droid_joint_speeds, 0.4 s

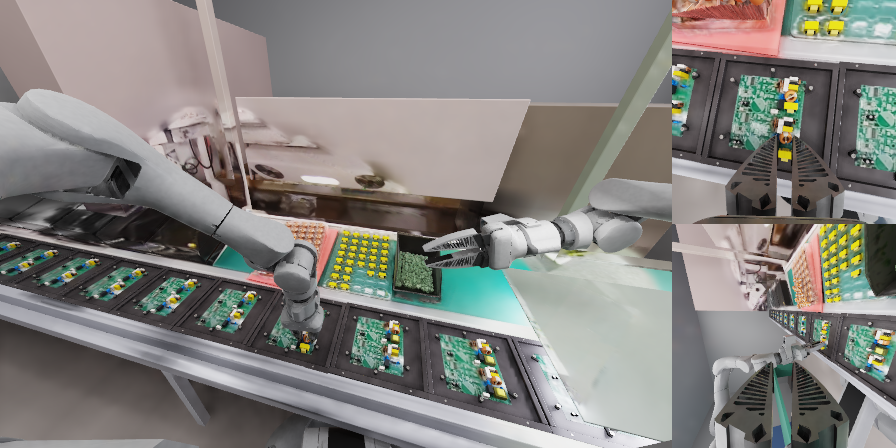R joints 24 -76 -111 -76 106 -76 65, 301 -192 325, 5 97 -26, -4 -25 -97, 33. L joints -35 31 139 -117 -155 3 49, 293 112 33, 20 3 -98, -12 -99 -6, 26. Base. Camera -119 27 649, 87 0 -50, 0 -100 0

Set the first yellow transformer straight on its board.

[0.00, 0.00, 0.00, 0.00, 0.00, 0.00, 0.00, 0.73, -0.08, 0.05, 0.00, -0.08, -0.03, 0.02, 0.01, 0.74, 0.000, 0.000, 0.000]
